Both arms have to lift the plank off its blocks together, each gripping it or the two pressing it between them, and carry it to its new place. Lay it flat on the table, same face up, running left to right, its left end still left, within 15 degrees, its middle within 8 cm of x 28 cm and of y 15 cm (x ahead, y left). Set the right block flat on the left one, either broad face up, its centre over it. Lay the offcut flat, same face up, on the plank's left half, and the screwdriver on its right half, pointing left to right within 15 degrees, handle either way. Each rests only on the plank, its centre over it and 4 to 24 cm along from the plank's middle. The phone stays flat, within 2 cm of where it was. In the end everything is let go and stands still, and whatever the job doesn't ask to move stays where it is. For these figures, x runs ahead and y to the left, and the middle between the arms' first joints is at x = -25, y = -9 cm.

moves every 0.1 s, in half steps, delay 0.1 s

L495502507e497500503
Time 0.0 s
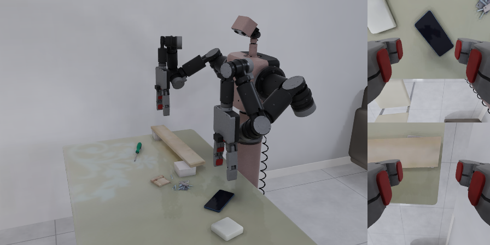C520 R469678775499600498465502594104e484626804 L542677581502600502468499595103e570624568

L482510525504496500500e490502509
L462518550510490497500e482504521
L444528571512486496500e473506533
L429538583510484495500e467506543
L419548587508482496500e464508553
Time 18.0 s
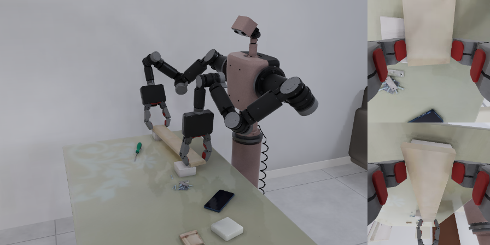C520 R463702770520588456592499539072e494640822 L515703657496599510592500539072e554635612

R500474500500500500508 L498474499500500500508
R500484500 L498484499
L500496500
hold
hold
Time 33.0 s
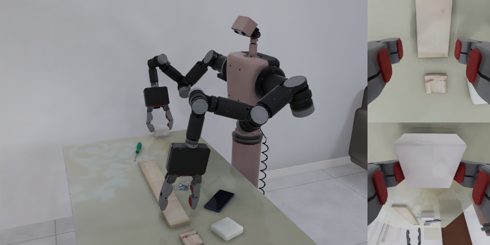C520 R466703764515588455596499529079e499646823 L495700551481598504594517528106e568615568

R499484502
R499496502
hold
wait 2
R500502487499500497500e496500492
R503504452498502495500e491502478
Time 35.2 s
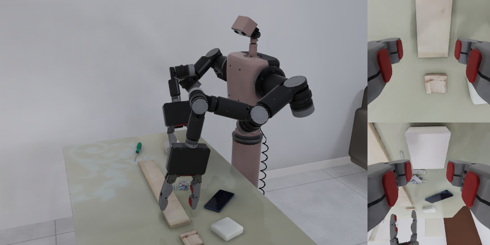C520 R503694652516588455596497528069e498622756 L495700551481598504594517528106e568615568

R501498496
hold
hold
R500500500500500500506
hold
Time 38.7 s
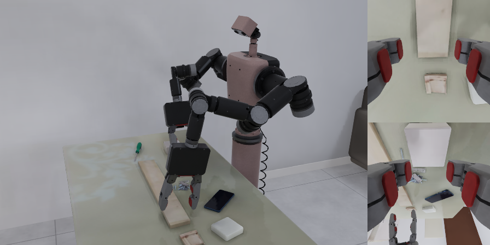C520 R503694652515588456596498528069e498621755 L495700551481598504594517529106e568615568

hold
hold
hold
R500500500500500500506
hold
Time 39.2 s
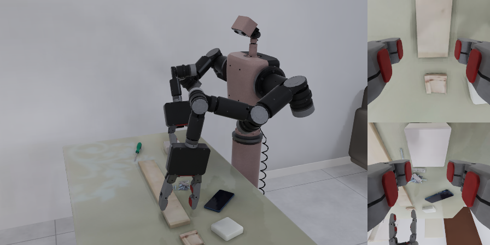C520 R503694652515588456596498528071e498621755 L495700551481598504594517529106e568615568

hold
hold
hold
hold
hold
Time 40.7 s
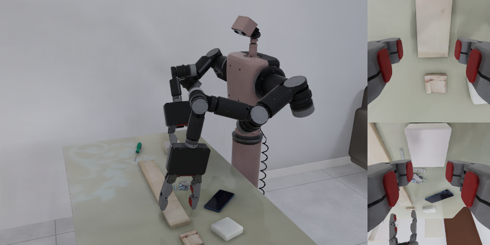C520 R503694652515588456596498528074e498621755 L495700551481598504594517529106e568615568

hold
hold
hold
hold
hold
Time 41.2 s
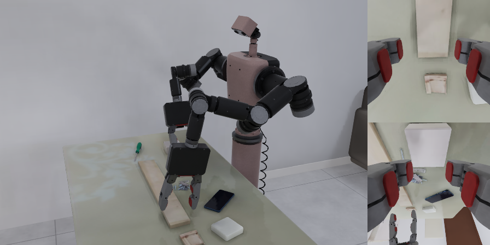C520 R503694652515588456596498528075e498621755 L495700551481598504594517529106e568615568

hold
hold
R500500500500500500506
hold
hold
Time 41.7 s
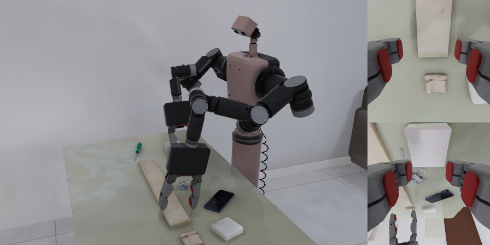C520 R503694652515588456596498528073e498621755 L495700551481598504594517529106e568615568

hold
hold
hold
hold
hold
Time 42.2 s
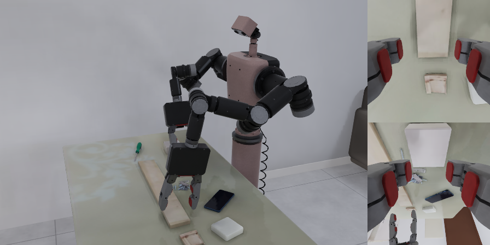C520 R503694652515588456596498528070e498621755 L495700551481598504594517529106e568615568

R501500498500500500505
hold
hold
hold
hold
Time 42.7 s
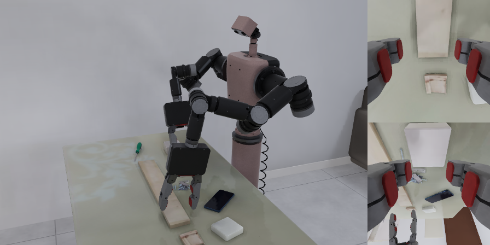C520 R503694652515588456596498528069e498621755 L495700551481598504594517529106e568615568

hold
hold
hold
R500500500500500500506
hold
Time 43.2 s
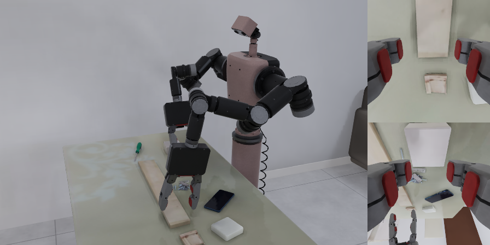C520 R503694652515588456596498528070e498621755 L495700551481598504594517529106e568615568

hold
hold
hold
hold
hold
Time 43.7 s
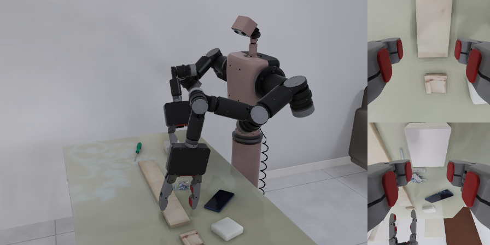C520 R503694652515588456596498528072e498621755 L495700551481598504594517529106e568615568

hold
R500500500500500500507
hold
hold
hold
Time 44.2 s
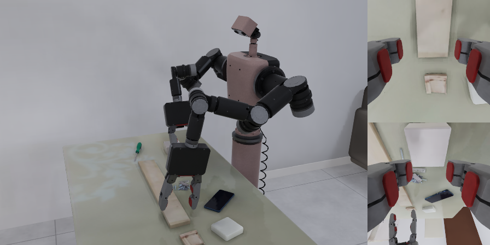C520 R503694652515588456596498528074e498621755 L495700551481598504594517529106e568615568

hold
hold
hold
hold
R499500502500500500505
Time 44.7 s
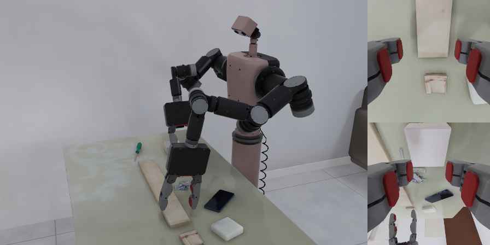C520 R503694652515588456596498528075e498621755 L495700551481598504594517529106e568615568

hold
hold
R500500500500500500505
hold
hold
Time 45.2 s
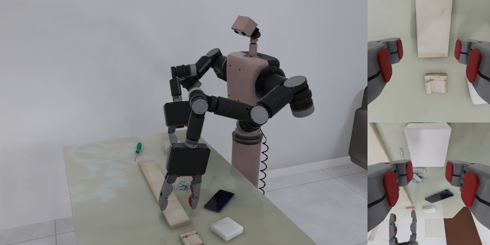C520 R503694652515588456596498528074e498621755 L495700551481598504594517529106e568615568

hold
hold
R498500499500500500506
hold
hold
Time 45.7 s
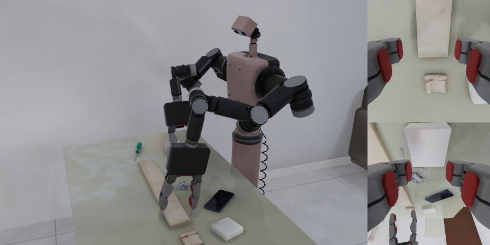C520 R503694652515588456596498528071e498621755 L495700551481598504594517529106e568615568

R500502500500500500505
hold
hold
hold
hold
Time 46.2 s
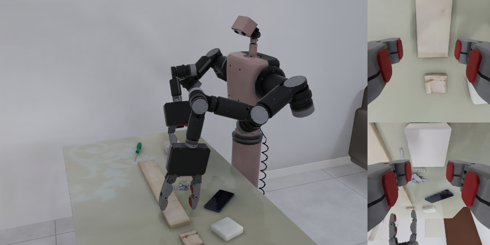C520 R503694652515588456596498528069e498621755 L495700551481598504594517529106e568615568

R500500500500500500505
hold
hold
R500500500499500502505
R500500506500500500500e498506506
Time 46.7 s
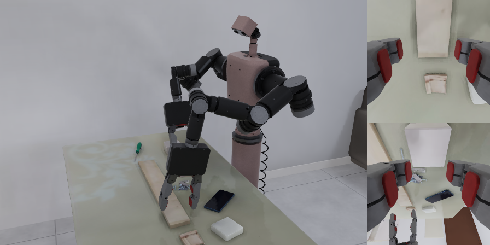C520 R502694652514588455596498528070e498622756 L495700551481598504594517529106e568615568

R499500519500500496500e493512514
R497502537499500491500e485528531
R495504556500500489500e479540546
R488502572497502490506e476548559
R478502588497502490500e477556575
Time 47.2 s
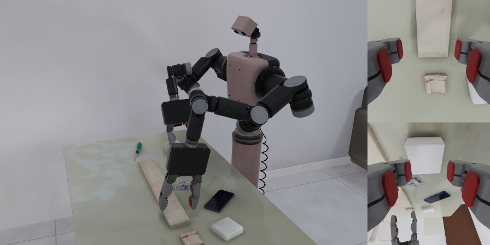C520 R501694663521587454596492528072e495629765 L495700551481598504594517529106e568615568

R468504603498502493500e483556581
R463504612497504497505e489556588
R458508621497504501500e493554593
R456510626500504506500e500546592
R458510625503506510500e505538585
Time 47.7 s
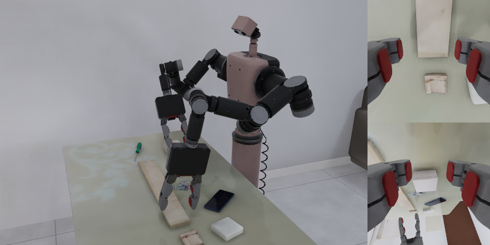C520 R491695694521585452596491526073e491641785 L495700551481598504594517529106e568615568

R464510615505506510500e508528576
R470508600505504510505e508520565
R478506577503502510500e509514550
R487504546502502507500e506510530
R496502518501502503505e502504511
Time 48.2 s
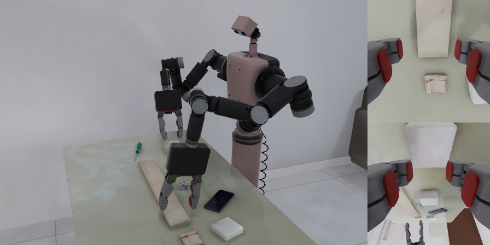C520 R485697716512588454597499523075e493647800 L495700551481598504594517529106e568615568

hold
hold
hold
hold
hold
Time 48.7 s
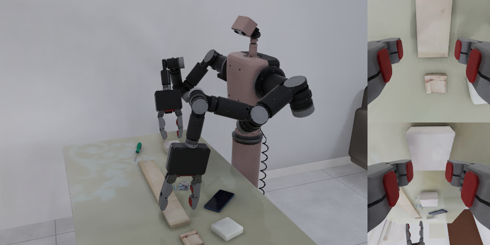C520 R485696717512588454597499523075e493647801 L495700551481598504594517529106e568615568

hold
hold
R500500500500500500506
hold
hold
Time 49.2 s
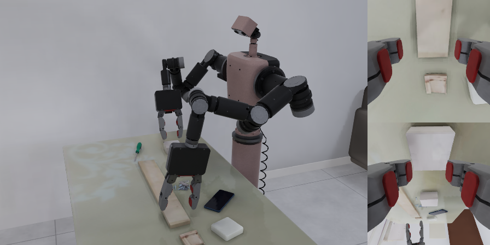C520 R485696717512588454597499523073e493647801 L495700551481598504594517529106e568615568

hold
hold
hold
hold
R500506500500498500535
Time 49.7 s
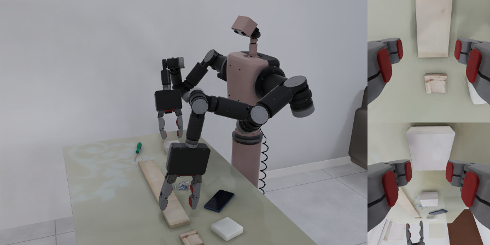C520 R485696717512588454597499523069e493648801 L495700551481598504594517529106e568615568

R501512498500496500540
R502518494500498500512
R502522494500498500500
R503522497
R503522499
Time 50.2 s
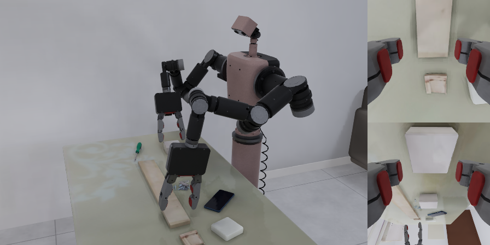C520 R485701716512588455597499524106e495650802 L495700551481598504594517529106e568615568

R503524499
R502524501
R502524501
R500524500
R500524500
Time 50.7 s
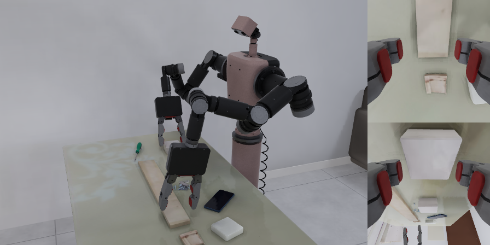C520 R485707715512588454597499525106e497653803 L495700551481598504594517529106e568615568

R500524500
R502518501
R502512501
R500506500500500500466
R500502500500500500466
